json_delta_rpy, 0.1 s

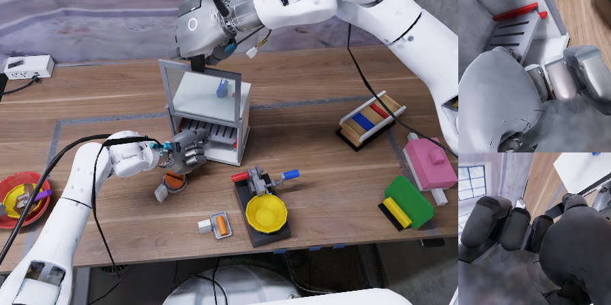R 577 41 392, 53 1 -85, -24 -96 -16, 25, tips -31 -140 247, -30 -175 249, -8 -135 152, 11 -139 143, 32 -146 135. L 602 35 92, 50 -87 -6, -6 3 -100, 4, tips -17 160 234, -17 170 234, 0 141 147, 18 145 139, 35 150 128. Camera 36 32 885, 53 -5 -84, -10 -100 0

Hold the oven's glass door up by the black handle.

{"right": {"grip": 0.00}, "left": {"grip": 0.00}}
